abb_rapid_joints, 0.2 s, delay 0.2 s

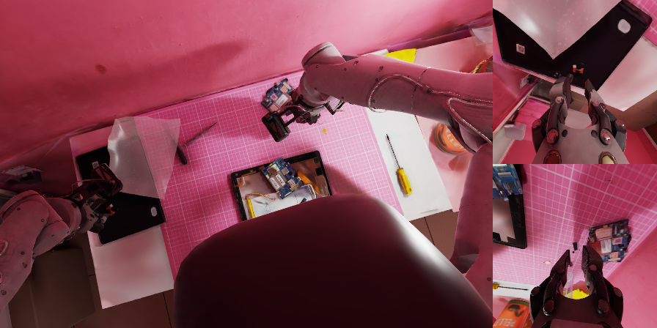R joints 1 -56 -32 -75 -47 -47 23, 431 -191 26, -5 16 -99, 96 30 0, 21. L joints 33 -16 -8 -105 35 -24 -47, 319 344 56, 8 -15 -99, -88 -47 0, 21. Camera 189 13 1015, 15 -4 -99, -27 -96 0
T_ROB_R: MoveAbsJ [1.5,-55.9,-31.5,-74.9,-47.3,-47.0,23.2], vmax, fine, tool0;
T_ROB_R: g_MoveTo 21.1;
T_ROB_L: MoveAbsJ [33.4,-15.6,-7.6,-104.8,35.0,-24.2,-46.6], vmax, fine, tool0;
T_ROB_L: g_MoveTo 20.5;

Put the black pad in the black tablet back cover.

T_ROB_R: MoveAbsJ [2.5,-57.8,-35.8,-73.7,-46.4,-45.1,20.6], vmax, fine, tool0;
T_ROB_R: g_MoveTo 20.6;
T_ROB_L: g_MoveTo 21.2;
